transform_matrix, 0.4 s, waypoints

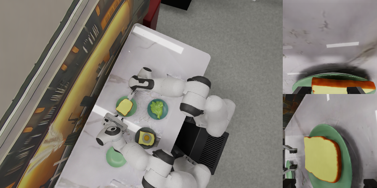R 595 -138 72, 13 76 -64, -13 -63 -77, 76. L 623 61 57, -12 -65 -75, 98 -17 -1, 39. Camera 483 -63 1361, 4 -9 -99, -92 -40 0
right matrix: 0.984 -0.128 0.127 0.595 -0.180 -0.631 0.755 -0.138 -0.017 -0.765 -0.643 0.072; gripper: 0.076
left matrix: 0.123 0.985 -0.122 0.623 0.741 -0.173 -0.649 0.061 -0.660 -0.010 -0.751 0.057; gripper: 0.039

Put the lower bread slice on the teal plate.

right matrix: 0.982 -0.129 0.134 0.606 -0.186 -0.657 0.731 -0.113 -0.006 -0.743 -0.669 0.049; gripper: 0.078
left matrix: 0.153 0.981 -0.117 0.633 0.690 -0.191 -0.698 0.037 -0.707 0.026 -0.707 0.036; gripper: 0.040
